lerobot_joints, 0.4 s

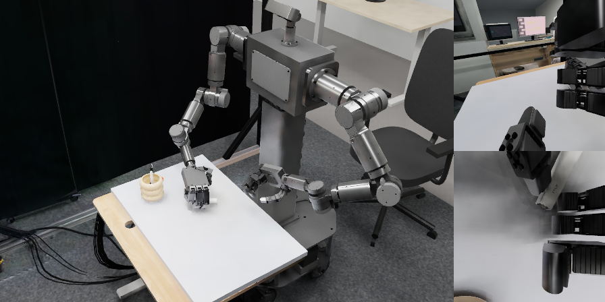R joints -79 98 -121 52 95 -40 58, 383 -76 18, -6 -5 -100, -72 -69 8, 17, tips -61 -76 128, -63 -103 127, -35 -108 116, -5 -90 64. L joints -83 -46 -43 106 -112 -34 -12, 261 160 149, 79 17 -59, 27 -96 8, 29, tips -57 89 122, -59 122 118, -37 148 126, -11 105 32. Camera 1163 1305 1367, -46 -69 -56, -83 56 0
{"right_j1.pos": -79.2, "right_j2.pos": 97.9, "right_j3.pos": -121.1, "right_j4.pos": 51.6, "right_j5.pos": 94.5, "right_j6.pos": -39.7, "right_j7.pos": 58.4, "right_grip.pos": 14, "right_thumb_x.pos": -60.7, "right_thumb_y.pos": -76.2, "right_thumb_z.pos": 128.4, "right_index_x.pos": -63.2, "right_index_y.pos": -102.8, "right_index_z.pos": 126.8, "right_middle_x.pos": -34.9, "right_middle_y.pos": -108.2, "right_middle_z.pos": 115.8, "right_ring_x.pos": -5.4, "right_ring_y.pos": -90.0, "right_ring_z.pos": 64.3, "left_j1.pos": -83.2, "left_j2.pos": -45.6, "left_j3.pos": -43.2, "left_j4.pos": 106.5, "left_j5.pos": -111.6, "left_j6.pos": -33.6, "left_j7.pos": -11.9, "left_grip.pos": 23, "left_thumb_x.pos": -57.0, "left_thumb_y.pos": 88.8, "left_thumb_z.pos": 122.3, "left_index_x.pos": -59.1, "left_index_y.pos": 121.8, "left_index_z.pos": 117.9, "left_middle_x.pos": -36.8, "left_middle_y.pos": 148.4, "left_middle_z.pos": 125.6, "left_ring_x.pos": -11.0, "left_ring_y.pos": 104.8, "left_ring_z.pos": 32.4}

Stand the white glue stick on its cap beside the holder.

{"right_j1.pos": -81.7, "right_j2.pos": 91.2, "right_j3.pos": -130.9, "right_j4.pos": 66.2, "right_j5.pos": 91.0, "right_j6.pos": -32.8, "right_j7.pos": 72.8, "right_grip.pos": 13, "right_thumb_x.pos": -60.7, "right_thumb_y.pos": -76.1, "right_thumb_z.pos": 128.4, "right_index_x.pos": -63.2, "right_index_y.pos": -102.6, "right_index_z.pos": 126.7, "right_middle_x.pos": -34.9, "right_middle_y.pos": -108.2, "right_middle_z.pos": 115.8, "right_ring_x.pos": -5.5, "right_ring_y.pos": -89.9, "right_ring_z.pos": 63.8, "left_j1.pos": -83.2, "left_j2.pos": -45.6, "left_j3.pos": -43.2, "left_j4.pos": 106.5, "left_j5.pos": -111.6, "left_j6.pos": -33.6, "left_j7.pos": -11.9, "left_grip.pos": 24, "left_thumb_x.pos": -57.2, "left_thumb_y.pos": 89.3, "left_thumb_z.pos": 121.9, "left_index_x.pos": -59.1, "left_index_y.pos": 121.7, "left_index_z.pos": 117.8, "left_middle_x.pos": -36.7, "left_middle_y.pos": 148.1, "left_middle_z.pos": 125.5, "left_ring_x.pos": -11.0, "left_ring_y.pos": 104.8, "left_ring_z.pos": 32.2}
